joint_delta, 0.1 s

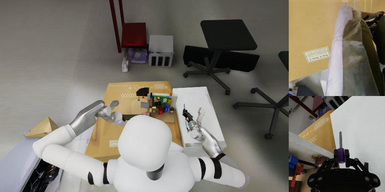R joints -5 48 -28 -98 0 13 -11, 500 -292 58, 93 11 -35, -13 -79 -60, 13. L joints -84 67 97 -115 -21 35 -57, 369 194 133, 11 -28 -96, -15 -95 26, 70. Camera -160 33 1250, 56 -1 -83, -4 -100 -1

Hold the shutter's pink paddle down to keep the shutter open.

R460484510462526481473487
